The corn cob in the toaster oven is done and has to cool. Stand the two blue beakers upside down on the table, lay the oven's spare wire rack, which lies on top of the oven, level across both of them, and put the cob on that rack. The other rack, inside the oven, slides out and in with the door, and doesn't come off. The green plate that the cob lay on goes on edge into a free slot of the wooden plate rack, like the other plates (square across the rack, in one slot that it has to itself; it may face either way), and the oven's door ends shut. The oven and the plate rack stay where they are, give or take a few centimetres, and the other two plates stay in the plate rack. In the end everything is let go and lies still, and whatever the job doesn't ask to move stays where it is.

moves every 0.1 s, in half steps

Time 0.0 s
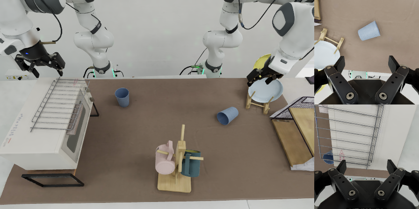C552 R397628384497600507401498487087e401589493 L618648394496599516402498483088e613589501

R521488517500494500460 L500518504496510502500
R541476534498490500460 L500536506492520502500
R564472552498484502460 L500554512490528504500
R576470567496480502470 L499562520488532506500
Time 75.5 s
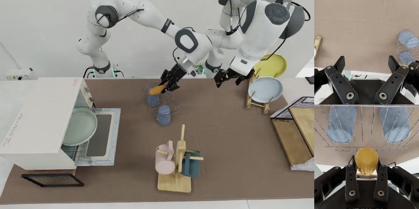C552 R509686419435571471541500409040e449607485 L581645389496599516402499482088e607591494

R524580513
R514576505
R508564498
R506554498
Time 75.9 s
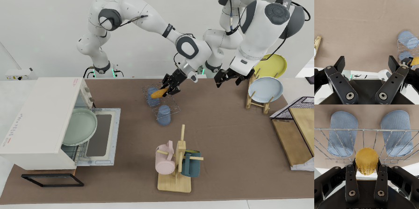C552 R511695420435570471541501409040e451610484 L581645389496599516402499482088e607591494

R506536496
R504524496
R504516494
R504512494
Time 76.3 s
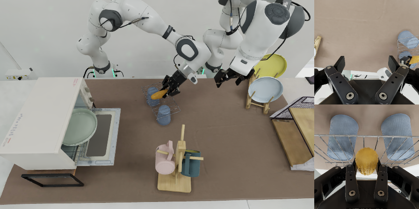C552 R511698420435570471541501409040e452611484 L581645389496599516402499482088e607591494

R504512494500504498525
R504512494500504500525
R504512494500504500525
R504510494500504500518
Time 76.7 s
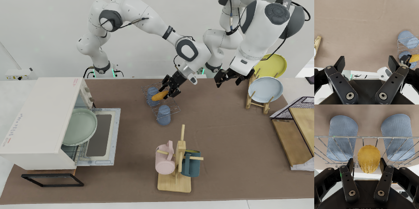C552 R511699420435570472540500408062e452611483 L581645389496599516402499482088e607591494

R504506496500502500506
R506502496
R506498498
R506496498
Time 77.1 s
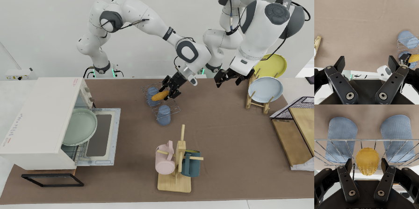C552 R511700420435571472539500408065e453612483 L581645389496599516402499482088e607591494

R504496500
hold
hold
hold
R506472506
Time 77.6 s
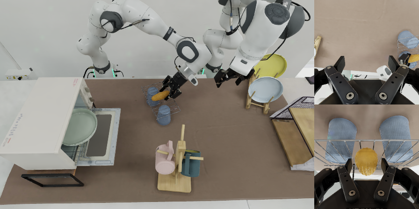C552 R512699420435571472539500408065e453612483 L581645389496599516402499482088e607591494

R516444509
R528404513
R539376518
R532402513
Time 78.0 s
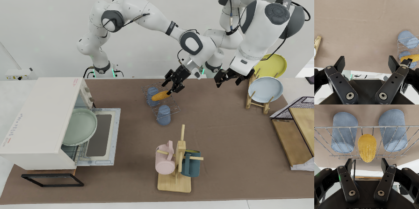C552 R516687422435570472539499408065e454612485 L581645389496599516402499482088e607591494

R520440507
R508480500
R498500494
R496506494
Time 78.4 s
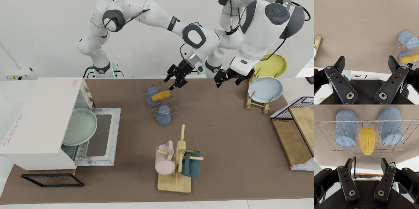C552 R518682423435571472539499408065e455612485 L581645389496599516402499482088e607591494

R496502494
R496498494
R496496496
R498496496
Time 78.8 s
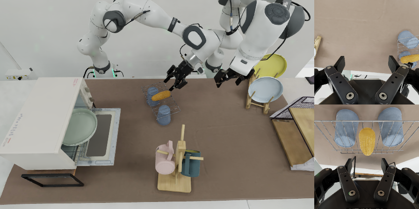C552 R518682422435570472539500408065e455613485 L581645389496599516402499482088e607591494

R498496500
hold
hold
hold
R484494489492506492470
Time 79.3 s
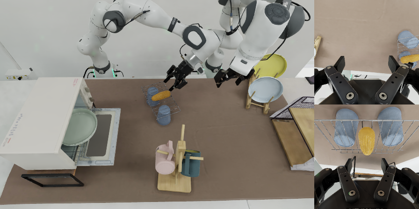C552 R517682422435571473539501408065e455613485 L581645389496599516402499482088e607591494

R471490475487514485470
R454484458479522475471
R436482448473528469487
R424480447471532465500
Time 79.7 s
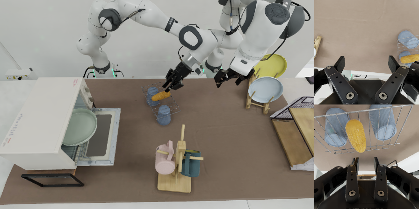C552 R514680414439574472530489405035e450609484 L581645389496599516402499482088e607591494

R416480453469534465500
R414482457469534463500
R416486459469534463500
R415488461469534463500
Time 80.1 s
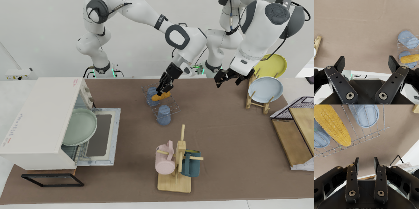C552 R505676405446579471514474404035e441602485 L581645389496599516402499482088e607591494

R415490461469536463500
R417490461471536463500
R417490461471536463500
R419488461471536461500
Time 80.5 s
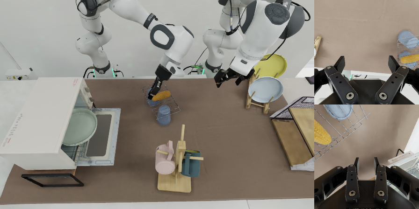C552 R494672395455583467491458410035e430595488 L581645389496599516402499482088e607591494

R421488461469536461500
R421488461469534461500
R423488461469534461500
R422488459469534463500
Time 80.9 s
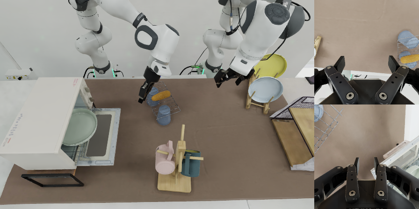C552 R484670386464585462468450419035e421592491 L581645389496599516402499482088e607591494

R422486459469534463500
R422486457469534463500
R424484455467534463500
R424482455467534465500
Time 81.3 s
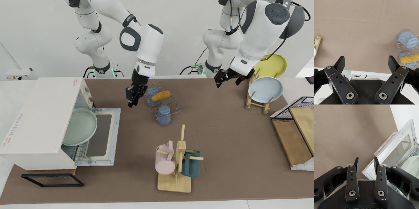C552 R475667378471585457450448431035e416590494 L581645389496599516402499482088e607591494

R424482455467534465500
R426482457467534465500
R426484457467534463500
R428484457467534463500
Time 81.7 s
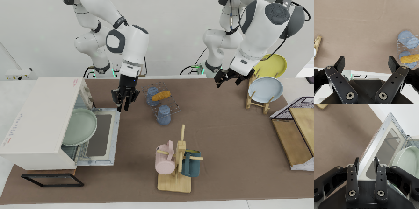C552 R464664367477582447429449452035e410588496 L581645389496599516402499482088e607591494

R428484457467534463500
R428482457467534463500
R429482459469532463500
R433482463471530463500
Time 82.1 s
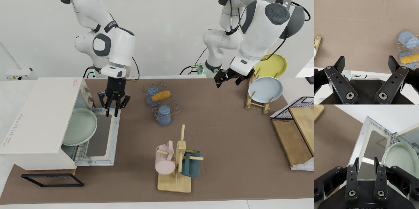C552 R455661358480577440416455469035e408588497 L581645389496599516402499482088e607591494

R441484470473528467500
R451488478477524471500
R470494493483516479500
R476494499487512481500
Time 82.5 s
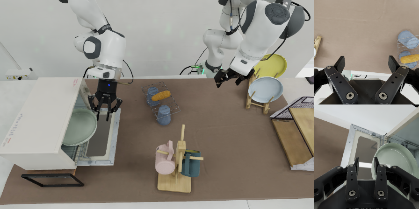C552 R447658351481573434408463485035e406588496 L581645389496599516402499482088e607591494

R480496499487512483500
R478496499487510483500
R478496499489510484500
R480498501491508486500
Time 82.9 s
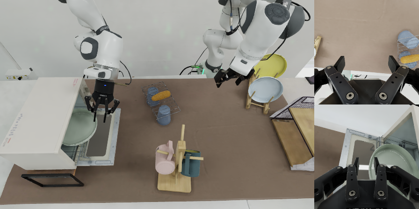C552 R445657349482571432406467491035e406588496 L581645389496599516402499482088e607591494

R480498501491508486500
R482498501489508486500
R484500501491508486500
R488502506492506490500
